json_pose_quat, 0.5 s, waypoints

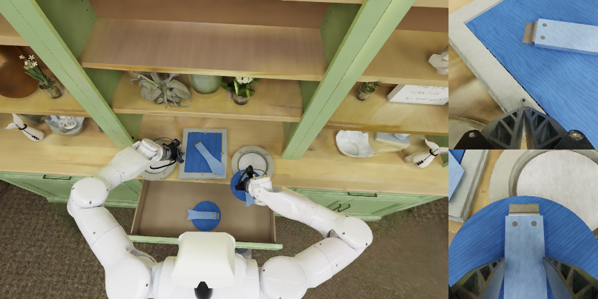R 412 -152 260, 41 10 -91, 25 -97 1, 39. L 583 204 226, 41 -35 -84, -65 -76 0, 0. Camera 41 -38 1353, 46 1 -89, 4 -100 1
{"right": {"position": [0.412, -0.152, 0.260], "rotation": [0.023, -0.969, -0.125, -0.212], "gripper": 0.039}, "left": {"position": [0.583, 0.204, 0.226], "rotation": [0.098, 0.899, -0.332, 0.267], "gripper": 0.000}}

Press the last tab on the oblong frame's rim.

{"right": {"position": [0.466, -0.172, 0.255], "rotation": [0.008, -0.975, -0.052, -0.217], "gripper": 0.026}, "left": {"position": [0.582, 0.188, 0.226], "rotation": [0.099, 0.900, -0.333, 0.265]}}
